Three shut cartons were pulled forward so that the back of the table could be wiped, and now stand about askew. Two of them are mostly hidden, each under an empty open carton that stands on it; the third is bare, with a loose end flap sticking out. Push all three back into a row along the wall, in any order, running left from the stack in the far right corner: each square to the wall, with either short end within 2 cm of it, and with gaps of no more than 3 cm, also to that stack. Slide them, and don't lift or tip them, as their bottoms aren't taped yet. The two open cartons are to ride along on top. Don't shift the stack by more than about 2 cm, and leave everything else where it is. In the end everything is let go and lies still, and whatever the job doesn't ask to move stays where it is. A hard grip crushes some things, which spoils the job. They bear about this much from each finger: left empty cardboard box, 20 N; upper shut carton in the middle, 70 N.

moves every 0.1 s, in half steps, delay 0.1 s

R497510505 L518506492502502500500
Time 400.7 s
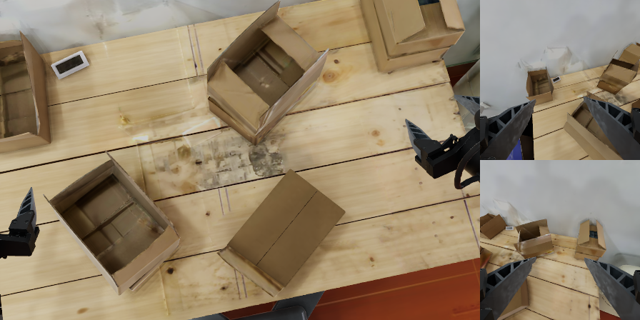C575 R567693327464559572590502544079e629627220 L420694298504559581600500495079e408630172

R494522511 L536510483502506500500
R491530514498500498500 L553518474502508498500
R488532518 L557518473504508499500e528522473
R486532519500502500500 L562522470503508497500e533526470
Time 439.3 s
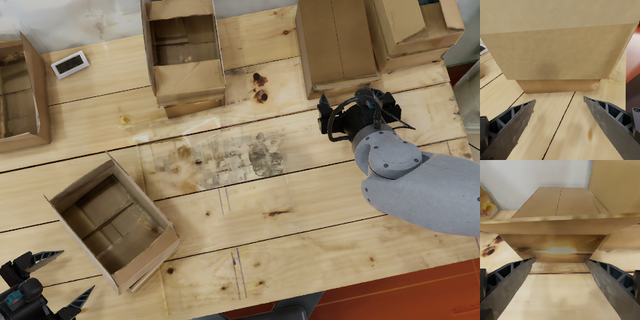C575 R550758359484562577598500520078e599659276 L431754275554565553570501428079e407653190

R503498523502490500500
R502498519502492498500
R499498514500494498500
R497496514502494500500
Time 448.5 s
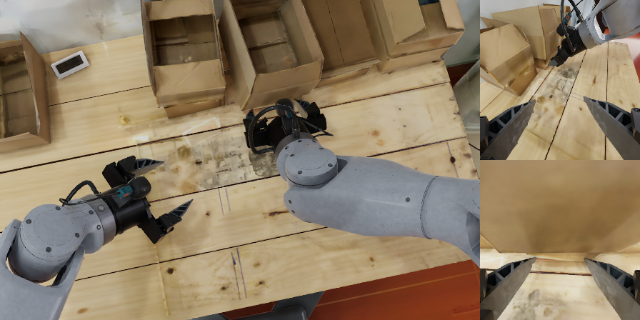C575 R516759352483567573597500523078e582666280 L473739309560564548563500422079e418671207

R494494519 L489498494
R496494520502498500500 L491498492
R496494520 L491496494500498502500
R497494514 L493498494
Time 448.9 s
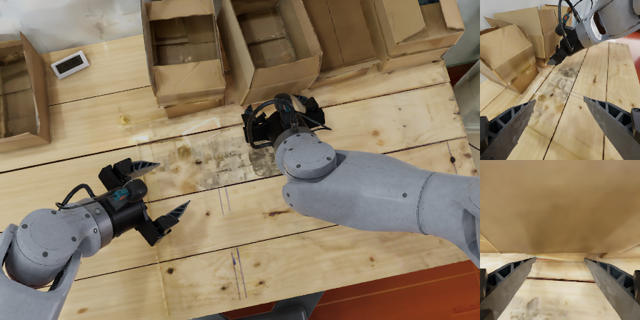C575 R515759354482566573597500524078e581666281 L472739308559564549564501423079e418671206

R498494510 L495500495
R496494507 L497502497
R496494507 L496502499
R498494508 L496502499
R499494506 L497502497
R499496506 L497502497
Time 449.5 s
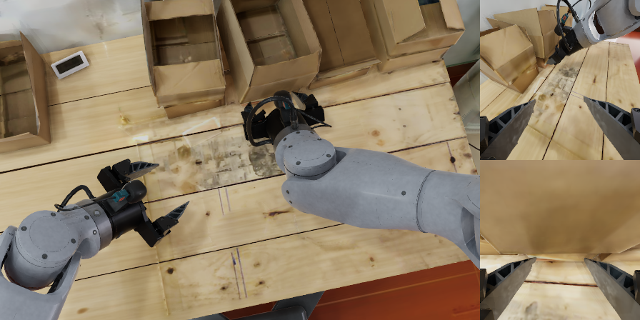C575 R515759355482566573597500524078e581666281 L472739308559564549564501423079e418670205

R499496504
hold
hold
hold
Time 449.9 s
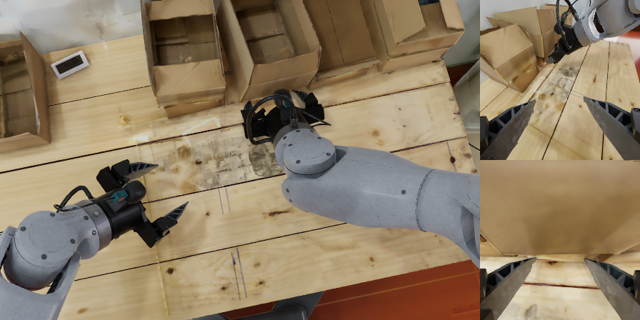C575 R515757355482566573597500524078e583665281 L471739308559564549564500423079e418670205

hold
R504484480
R508468463
R514452444
R523442433
R522438427
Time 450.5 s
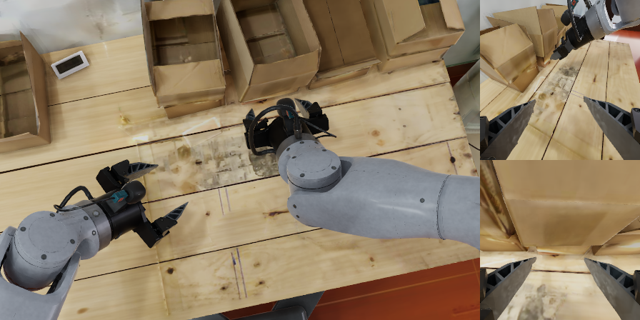C575 R517749345482566573597500523078e590662280 L471739308559564549564500423079e418670205

R522438427
R519446439
R517458450
R512478474
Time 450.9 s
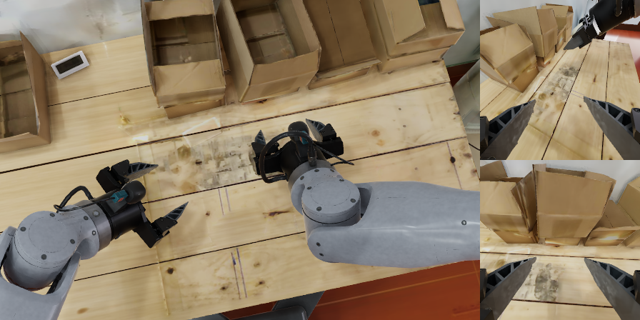C575 R520737332482566573597500524078e599657277 L471739308559564549564500423079e418670205

R504496489
R505502497
R503502497
R503502497
R502502498
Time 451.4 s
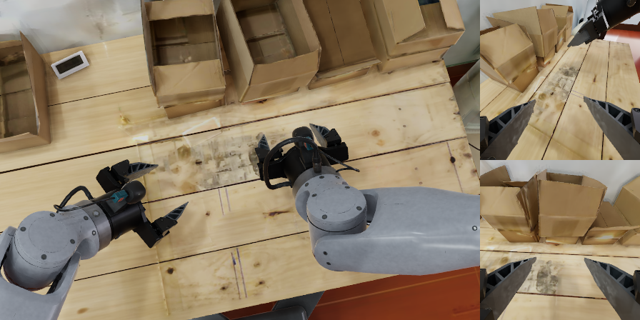C575 R520736332482566573597500524078e601656277 L471739308559564549564500423079e418670205

hold
hold
hold
hold
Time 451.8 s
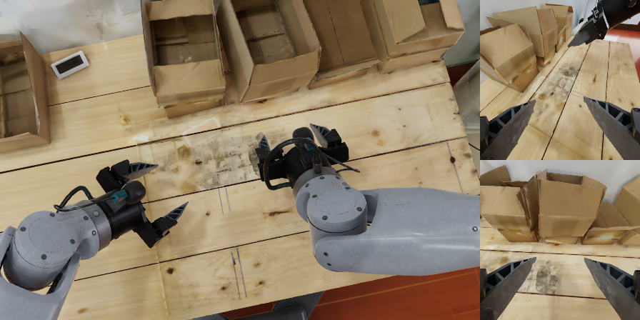C575 R521736332482566573597500524078e601656277 L471739308559564549564500423079e418670205

hold
hold
hold
hold
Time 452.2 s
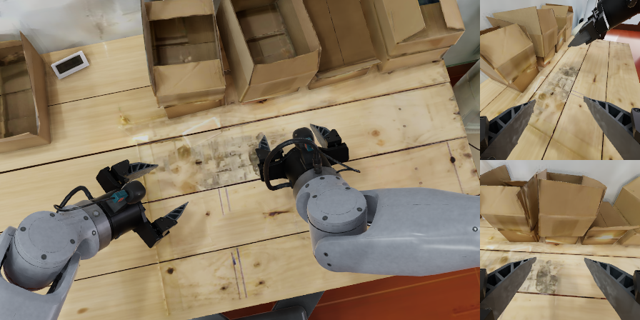C575 R521736332482566573597500524078e601656277 L471739308559564549564500423079e418670205

hold
hold
hold
hold
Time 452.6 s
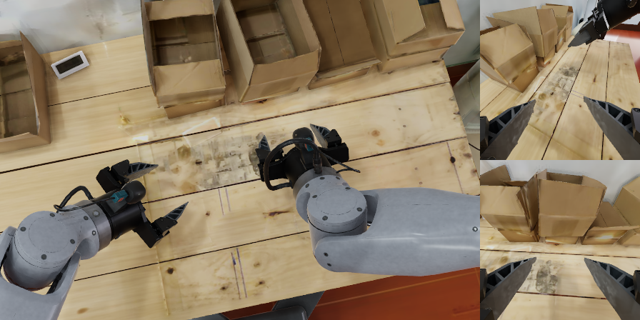C575 R521736332482566573597500524078e601656277 L471739308559564549564500423079e418670205

done
